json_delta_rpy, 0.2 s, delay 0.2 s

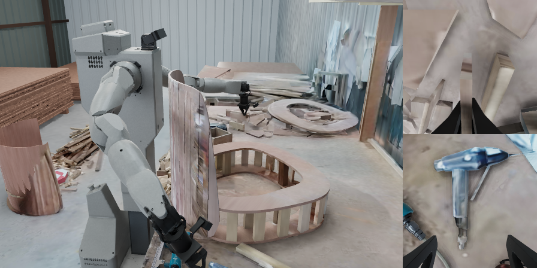R 438 -869 144, 34 32 -89, 69 -72 0, 70. L 586 781 125, 6 16 -99, -41 -90 -16, 9. Camera 560 -1745 881, -11 93 -34, 99 12 0

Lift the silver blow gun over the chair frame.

{"right": {"position": {"x": 2.7, "y": 8.2, "z": -25.4}, "rotation": {"roll": -1.4, "pitch": 1.2, "yaw": -0.4}, "grip": 0.78}, "left": {"position": {"x": 8.6, "y": -28.3, "z": -4.6}, "rotation": {"roll": 2.1, "pitch": 1.2, "yaw": -3.8}, "grip": 0.00}}
